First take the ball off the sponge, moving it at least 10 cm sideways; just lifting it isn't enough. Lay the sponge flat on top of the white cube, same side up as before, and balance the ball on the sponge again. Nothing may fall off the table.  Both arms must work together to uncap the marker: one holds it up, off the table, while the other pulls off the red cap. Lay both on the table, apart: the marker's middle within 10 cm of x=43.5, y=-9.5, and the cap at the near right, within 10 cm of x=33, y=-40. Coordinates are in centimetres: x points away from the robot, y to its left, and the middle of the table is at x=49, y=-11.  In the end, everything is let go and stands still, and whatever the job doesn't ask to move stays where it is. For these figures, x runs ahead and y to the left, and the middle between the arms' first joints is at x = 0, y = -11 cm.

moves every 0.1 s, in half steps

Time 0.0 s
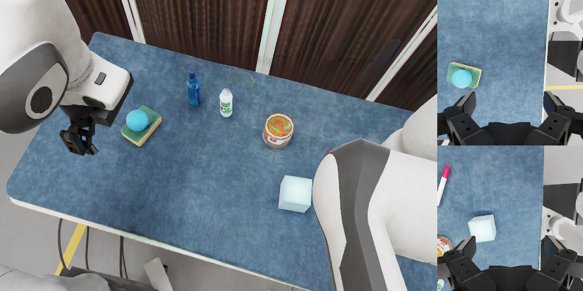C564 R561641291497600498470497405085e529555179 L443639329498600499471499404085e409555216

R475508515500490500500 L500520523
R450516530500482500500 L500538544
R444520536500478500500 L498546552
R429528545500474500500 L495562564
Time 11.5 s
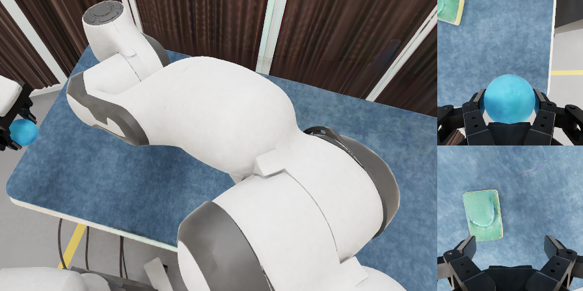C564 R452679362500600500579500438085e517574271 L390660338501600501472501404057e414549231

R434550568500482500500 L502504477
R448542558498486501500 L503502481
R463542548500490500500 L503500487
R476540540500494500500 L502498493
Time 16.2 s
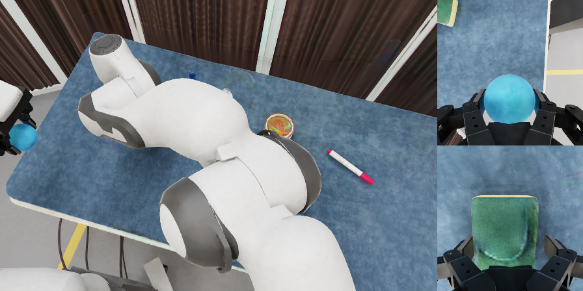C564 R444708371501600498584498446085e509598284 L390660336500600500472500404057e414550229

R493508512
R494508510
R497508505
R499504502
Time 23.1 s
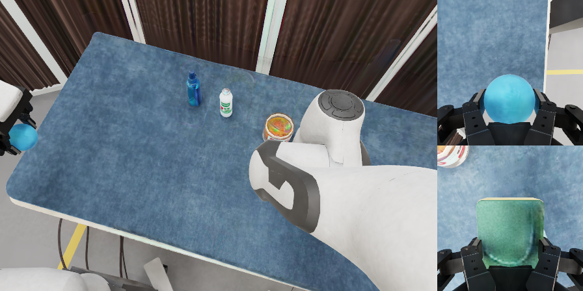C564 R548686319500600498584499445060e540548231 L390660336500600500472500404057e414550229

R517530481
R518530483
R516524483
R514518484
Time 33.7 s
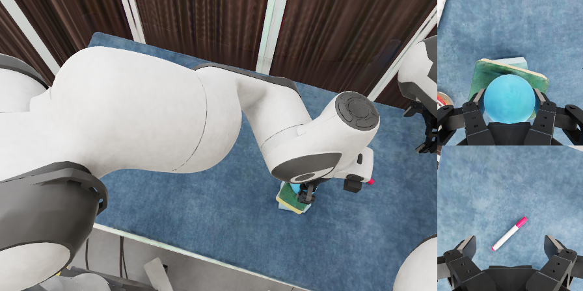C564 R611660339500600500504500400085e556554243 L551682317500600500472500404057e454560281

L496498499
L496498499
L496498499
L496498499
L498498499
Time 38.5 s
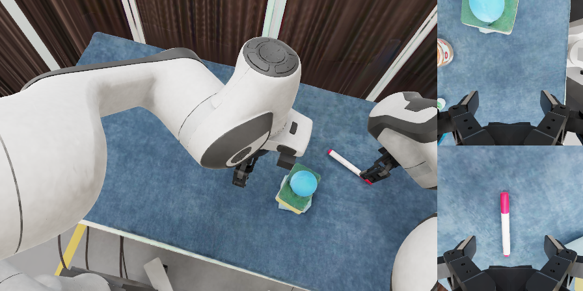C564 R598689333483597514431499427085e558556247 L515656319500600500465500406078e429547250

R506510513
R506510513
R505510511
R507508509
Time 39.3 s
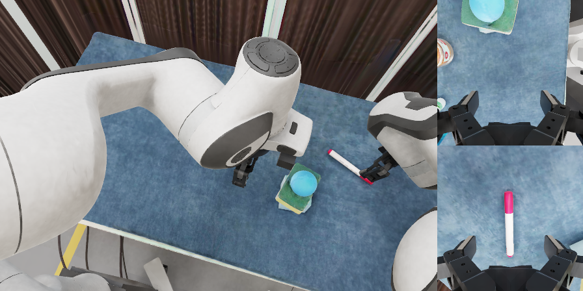C564 R599691334483597516431500427085e559557248 L515656319500600500465500406078e429547250

hold
hold
hold
hold
R509524489499500502460 L499500498500500500460
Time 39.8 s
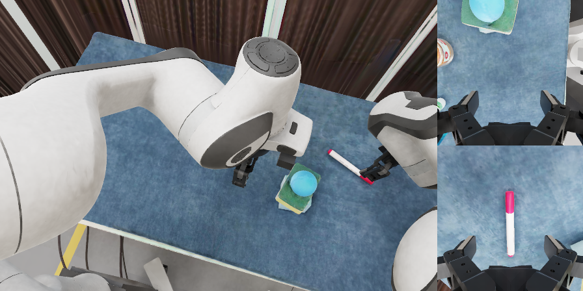C564 R599691334483597517431500427083e559557249 L515656319500600500465500406076e429547250

R521546480499498502460 L499500498500500500460
R530562475498498501460 L499500498500500500464
R531562477500498500466 L502500499500500500473
R523558487501498498476 L502500499500500500482
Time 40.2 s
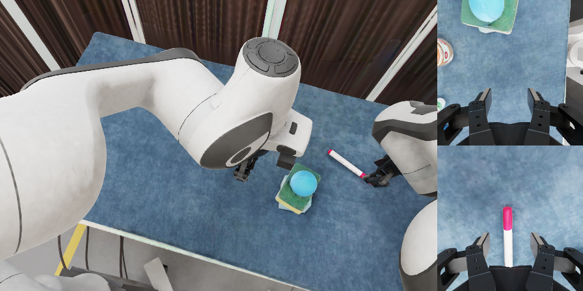C564 R603698330481597516432499427047e562559252 L515656319500600500465500406042e429547250

R515546496501498498486 L502500499500500500492
R509538502
R505528505
R507524504
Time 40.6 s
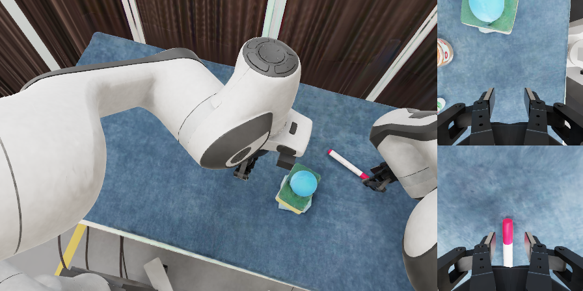C564 R604704329481597515433499426038e565562255 L515656319500600500465500406039e429547250

R507520502
R509520502
R508520500
R507518502
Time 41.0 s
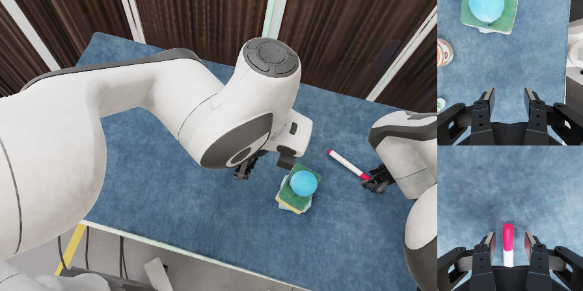C564 R604707329481597516433499426038e566563256 L515656319500600500465500406039e429547250

R507512502
R505506503
R505502503
R505500503
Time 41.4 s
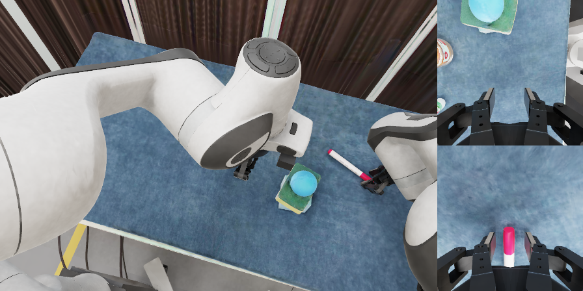C564 R605708329481597516433499426038e567564257 L515656319500600500465500406039e429547250

hold
hold
hold
hold
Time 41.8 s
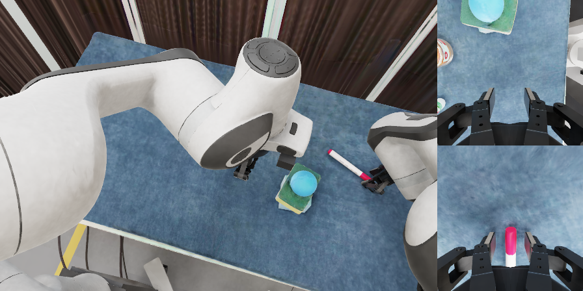C564 R605708330482597516433500426038e567564257 L515656319500600500465500406039e429547250

hold
R499500498500500500463
R500500500500500500463
R500500500500500500465
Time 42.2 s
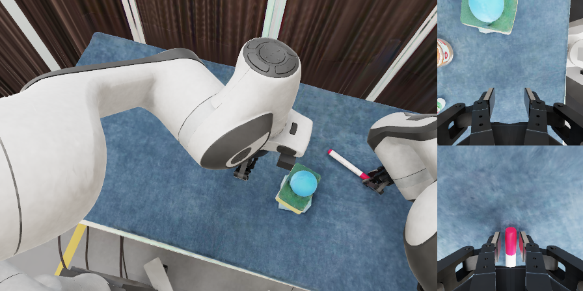C564 R605708330482597516433500426020e567564257 L515656319500600500465500406039e429547250

R498500501500500500475
R498500501500500500485
R498500501500500500485
R499500498500500500485
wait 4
R498470499500498500490
R496440499500496500490
R494428500
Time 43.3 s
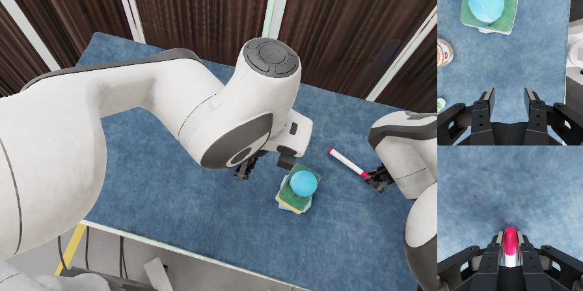C564 R605706331483597517433501426015e566563256 L515656319500600500465500406039e429547250

R475412499498488501490
R453406494496482501490
R438404492494478502490
R442424487494484502490
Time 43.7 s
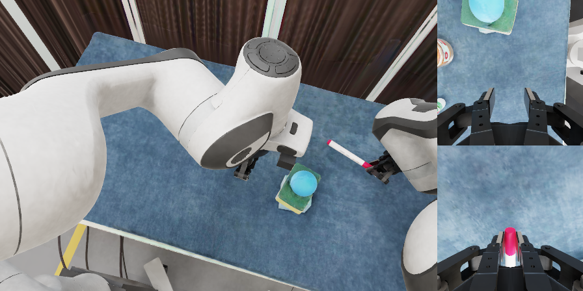C564 R602695333481597517440503420015e562559251 L515656319500600500465500406039e429547250

R432430486492484500490 L515502517498500494500
R423436484492484500490 L532502533497500488500
R411436487492482500490 L544504548494500485500
R427448485492486500490 L537506544493502490500
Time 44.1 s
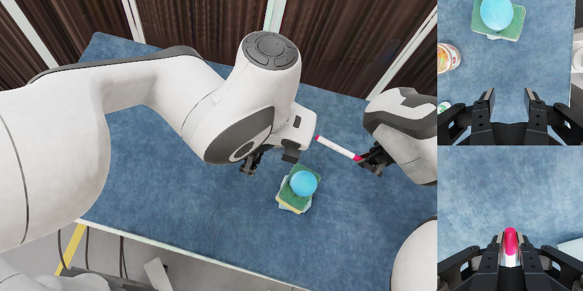C564 R592687335480597515448503415015e557555246 L519655322505600500467501406039e430547253

R427448485492486500490 L545510556490504486500
R425448483492484500490 L554512566489504482500
R419444485492482500490 L563512576490504478500
R433452483494488500490 L549512565491504484500
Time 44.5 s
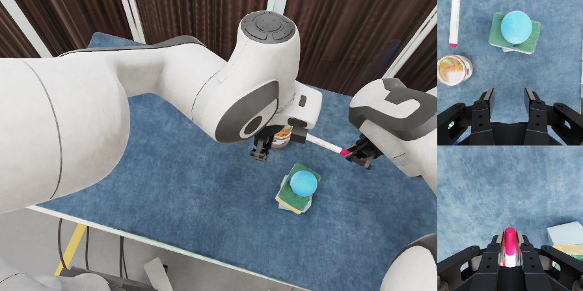C564 R584682337478597513455502411015e553553243 L526656329512599497467501406039e434548259

R431452484493488498490 L553518564491506484500
R430452480491486498490 L561522564491506482500
R422448482491484498490 L571524570490506478500
R441458481491490498490 L572542565490506478500
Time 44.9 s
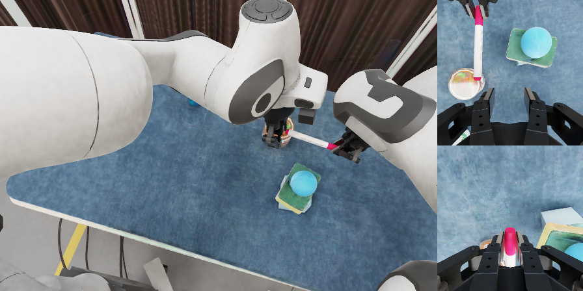C564 R574677338477597512463502407015e550551240 L534657337521597493467501406039e438551268

R463470477493496498490 L567556556490506478500
R484482473491500498490 L560562544490504480500
R494490471491502498490 L544552531493504483500
R496492472491502498490 L533544520495506489500
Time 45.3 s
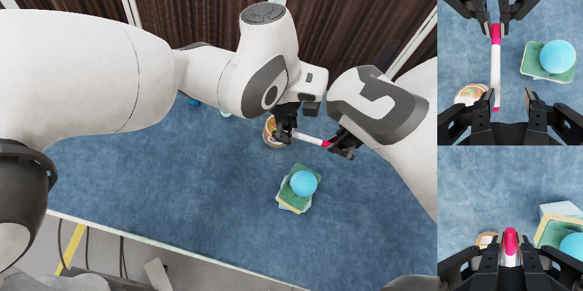C564 R570674339476597511466502406015e548551238 L543666343531594488467499405039e443555279

R496490472491502498490 L524536512498506492500
R498490478493502498490 L521530507500506494500
R498490484 L518528503500504494500
R498494492 L515524502500504494500
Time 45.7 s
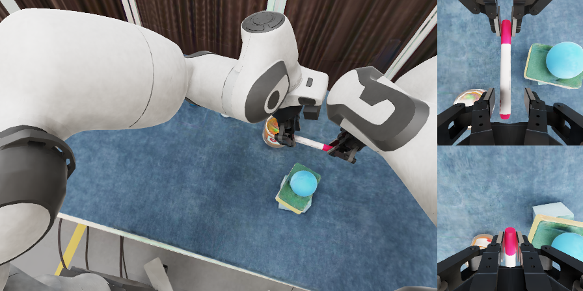C564 R570673336477597508465500406015e547550237 L545670344533594488467499406039e445557283

R497498497 L513524503499506496500
L511522503499506496500
L511522503501506496500
R501502504 L513522503501504496500
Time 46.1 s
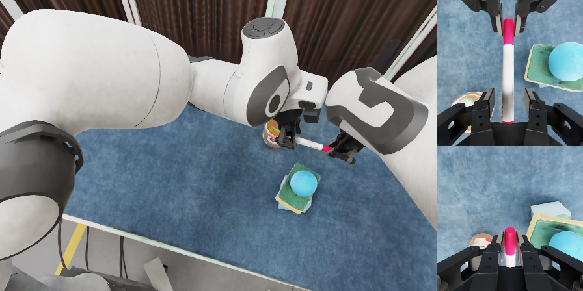C564 R569673335477597508465500406015e547550236 L546673343534593487467499406039e446559284

R501502504 L511516503501504496500
R501502504 L507512502
R501502504 L505506503
R501502504 L505504503501506498500
